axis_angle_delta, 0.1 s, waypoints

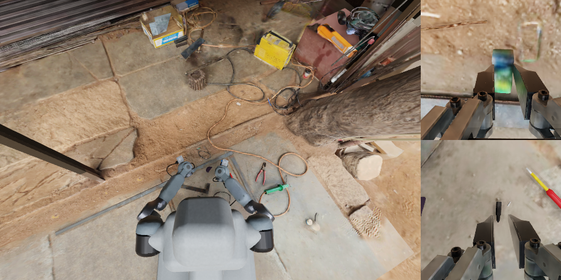R 412 -137 46, 23 -9 -97, -35 -93 0, 16. L 469 180 39, 30 17 -94, 48 -87 0, 18. Camera 39 -10 1528, 41 -2 -91, -3 -100 1

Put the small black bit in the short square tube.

right position: 0.9 -0.5 0.2; rotation: 0.37 0.93 -0.01 8.5; gripper: 1.7
left position: 0.0 0.1 0.0; rotation: -0.74 0.67 0.08 0.6; gripper: 0.0
